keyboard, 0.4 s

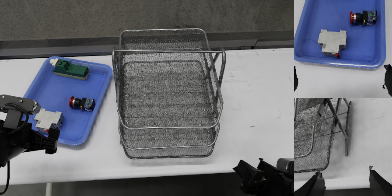R 252 623 239, -31 46 83, 91 39 13, 55. L -273 571 307, -1 77 64, 98 12 -13, 100. Camera 735, 0 82 58, 100 0 0

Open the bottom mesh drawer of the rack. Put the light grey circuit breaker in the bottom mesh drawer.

R> a25 f22 w12 k5 q1 j4 x15 L> a17 f33 w40 k7 e2 l2
